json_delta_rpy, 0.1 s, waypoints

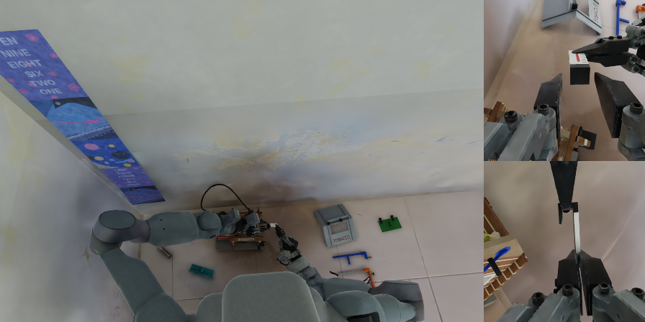R 353 -128 224, 91 42 1, 25 -58 78, 3. L 353 -83 249, 7 -78 -62, -96 -21 17, 27. Camera 64 36 1572, 41 -3 -91, -8 -100 -1

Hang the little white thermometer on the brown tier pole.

{"right": {"position": {"x": 0.0, "y": -0.7, "z": -0.2}, "rotation": {"roll": -0.1, "pitch": 0.0, "yaw": 0.1}, "grip": 0.00}, "left": {"position": {"x": 0.1, "y": -2.4, "z": -0.6}, "rotation": {"roll": -0.1, "pitch": -0.1, "yaw": 0.0}, "grip": 0.00}}
